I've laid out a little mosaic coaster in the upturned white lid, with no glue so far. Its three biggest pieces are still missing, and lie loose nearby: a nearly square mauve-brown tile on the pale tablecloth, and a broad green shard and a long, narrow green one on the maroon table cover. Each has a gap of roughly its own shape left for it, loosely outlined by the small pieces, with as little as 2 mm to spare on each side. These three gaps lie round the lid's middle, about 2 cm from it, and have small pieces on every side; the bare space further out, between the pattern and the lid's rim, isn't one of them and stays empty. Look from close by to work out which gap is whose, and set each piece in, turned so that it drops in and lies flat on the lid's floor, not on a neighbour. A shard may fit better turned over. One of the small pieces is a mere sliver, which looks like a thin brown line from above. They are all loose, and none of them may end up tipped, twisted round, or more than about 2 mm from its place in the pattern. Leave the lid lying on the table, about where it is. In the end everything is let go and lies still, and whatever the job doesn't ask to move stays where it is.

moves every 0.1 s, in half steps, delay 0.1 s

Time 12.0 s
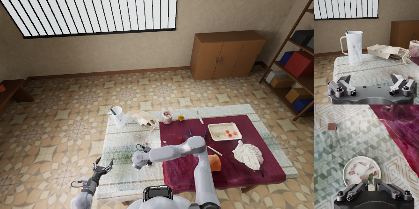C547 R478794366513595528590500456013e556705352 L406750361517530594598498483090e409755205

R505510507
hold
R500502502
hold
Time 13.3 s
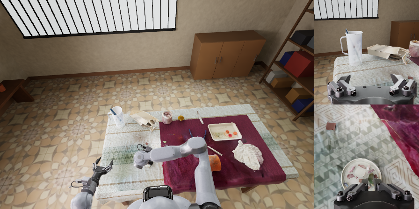C547 R479797368513595528590500457013e557706352 L406750361517530594598498483090e409755205

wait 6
R500500500500502500506
R500500500500502500506
R500494500500500500505
R498488500
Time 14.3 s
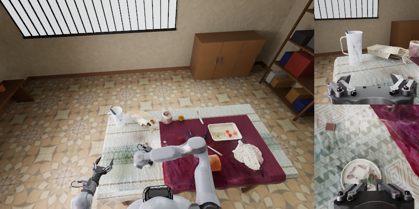C547 R479797368513595528590500456017e557706352 L406750361517530594598498483090e409755205

R498484498
R498478500
R497478494
R495478491
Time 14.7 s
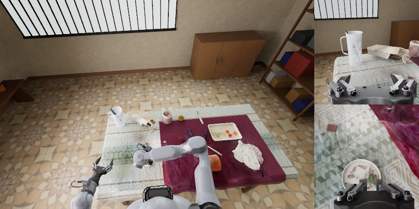C547 R479794368513595528590500456018e557705352 L406750361517530594598498483090e409755205

R497486492
R496492496
R498496498
R498496498
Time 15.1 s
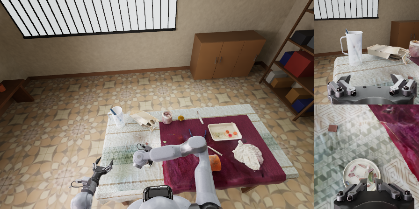C547 R478793367513595528590500456018e557704352 L406750361517530594598498483090e409755205

R498496498
hold
hold
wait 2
R499490506500492500513
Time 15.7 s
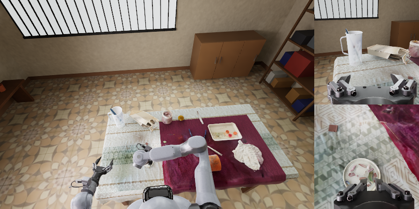C547 R478792367513595528590500456018e557703352 L406750361517530594598498483090e409755205

R499482510500482500513
R497478530502470500509
R496480542500462500500
R495486552500458502500
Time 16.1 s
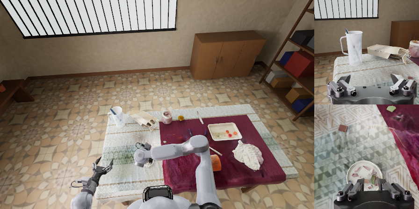C547 R477789370509595530596500473030e560701352 L406750361517530594598498483090e409755205

R494490558500456502500
R498496560500456500500
R498498562502456500500
R500502562502458500500
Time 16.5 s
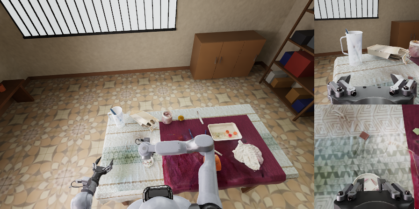C547 R475787380497595530600501507030e566699351 L406750361517530594598498483090e409755205

R500504562500458500500
R500506562500456498500
R502508562502458498500
R502512560500458500500
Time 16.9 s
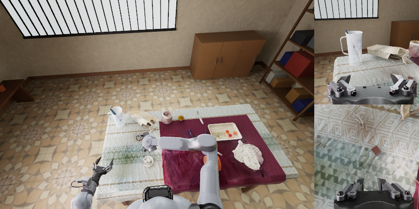C547 R473787391487595528592501540030e569696350 L406750361517530594598498483090e409755205

R504514561500456500500
R504518559500458498500e440364498
R512516565503456494500e408358495
R518518564505460492500
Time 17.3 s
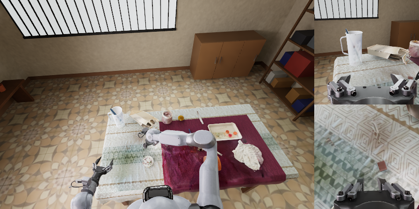C547 R469790400476595521573503568030e564684350 L406750361517530594598498483090e409755205

R522524558505468494500
R515522534500478496500
R508520517500486498500e474494499
R505514507500494498500e482492498
